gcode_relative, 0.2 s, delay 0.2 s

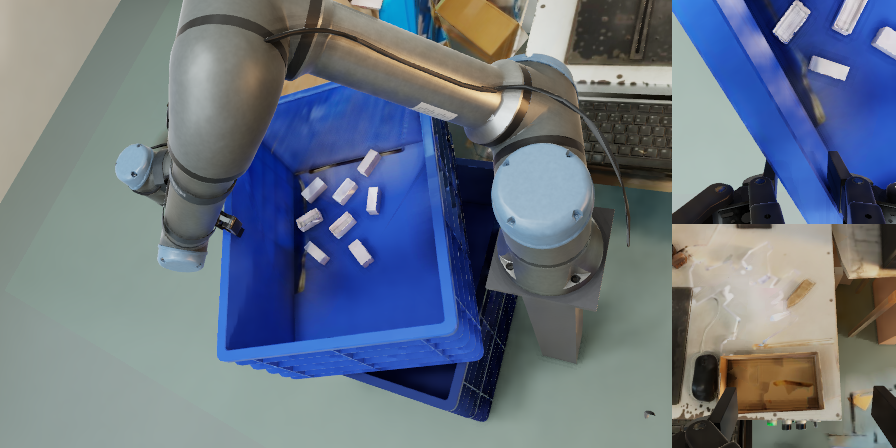R 377 -303 417, 46 1 -89, 2 -100 0, 87. L -53 906 -61, 0 0 -100, -13 -99 0, 36. Camera -282 156 864, 26 46 -85, 30 -87 -38

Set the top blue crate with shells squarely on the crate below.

T2 G91 G1 X13.4 Y-6.3 Z0.1 A0.3 B0.1 C-3.9 S0.1
